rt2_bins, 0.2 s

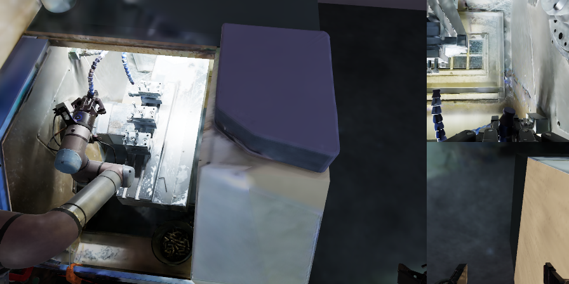R 378 -446 427, 48 1 -88, 0 100 1, 87. L 901 510 218, 99 9 -12, -8 100 3, 18. Camera 265 -14 1122, 47 5 -88, 11 -99 0

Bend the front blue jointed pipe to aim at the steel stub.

0 128 128 128 128 128 128 1 126 128 129 128 128 128 115
